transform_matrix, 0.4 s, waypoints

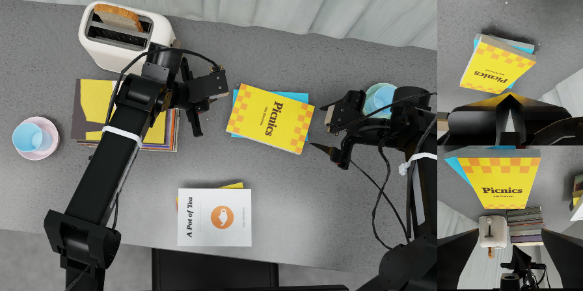R 429 -256 184, 20 69 -70, -95 31 4, 83. L 493 -10 184, 10 -62 -78, 98 19 -2, 0. Camera 310 -9 961, 10 -2 -99, -1 -100 2
right matrix: -0.246 -0.949 0.198 0.429 -0.654 0.314 0.689 -0.256 -0.716 0.040 -0.697 0.184; gripper: 0.083
left matrix: -0.158 0.982 0.104 0.493 0.765 0.189 -0.616 -0.010 -0.624 -0.018 -0.781 0.184; gripper: 0.000

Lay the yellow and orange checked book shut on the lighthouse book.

right matrix: -0.252 -0.947 0.197 0.430 -0.653 0.317 0.688 -0.286 -0.715 0.045 -0.698 0.100; gripper: 0.084
left matrix: -0.167 0.980 0.105 0.508 0.787 0.196 -0.585 -0.042 -0.594 -0.015 -0.804 0.095
